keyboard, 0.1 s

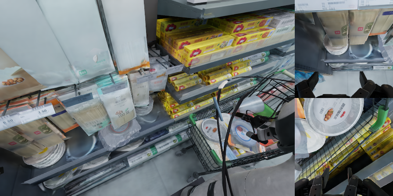R 549 641 441, -24 59 77, -88 -47 8, 44. L -514 449 80, -20 86 46, 92 0 39, 89. Camera 856, -1 74 68, 100 1 0

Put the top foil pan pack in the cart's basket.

R> a1 f1 x1
